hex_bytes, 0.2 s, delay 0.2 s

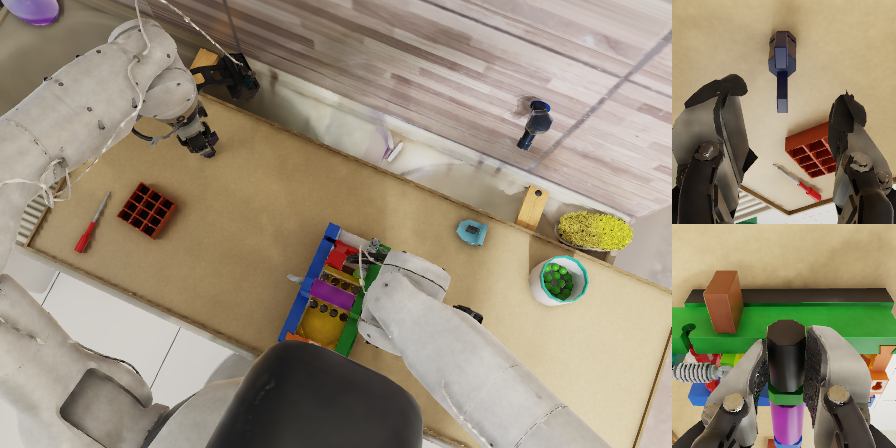R 69 926 56, -1 100 0, -40 0 -92, 21. L -224 942 348, 3 100 1, 48 0 -88, 46. Camera 1060, 0 98 21, 100 0 0

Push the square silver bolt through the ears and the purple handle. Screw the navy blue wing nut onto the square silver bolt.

800800800800800800DD47F97F88337FD7DC7EA9A7
